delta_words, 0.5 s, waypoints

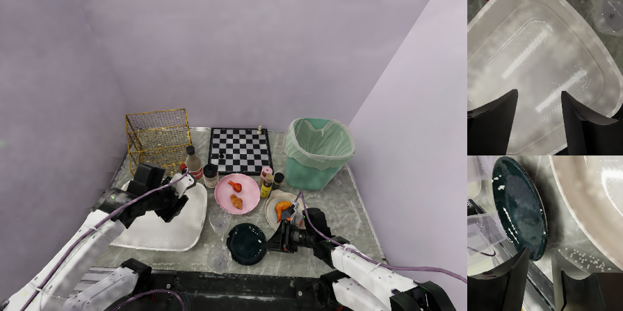R 156 776 213, -74 61 28, 64 77 1, 26. L -187 644 301, 35 81 47, 67 13 -73, 51. Camera 809, 2 77 63, 100 -3 0

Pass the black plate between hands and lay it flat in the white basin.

R left 15 down 7 away 12 tipaway 2 cw 2 tipright 1 open 1 L right 0 tipaway 0 open 1
